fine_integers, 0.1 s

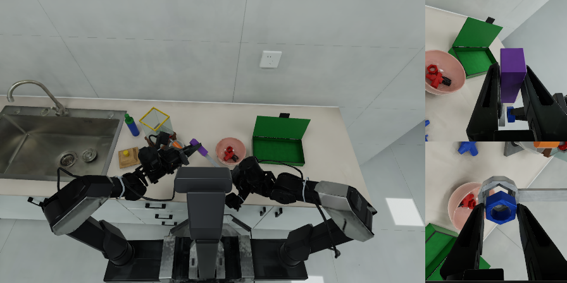R 225 -85 222, 51 51 -70, 34 63 70, 27. L 295 38 320, 63 -78 -7, -53 -49 70, 18. Camera -95 -14 981, 52 -1 -85, 0 -100 1
22487,-8458,22164,7424,24879,9679,2742,29464,3824,31966,17623,-1028,11066,1806

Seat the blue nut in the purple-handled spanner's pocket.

22525,-8472,22144,7410,24873,9672,0,29460,3825,31984,17624,-1030,11069,0
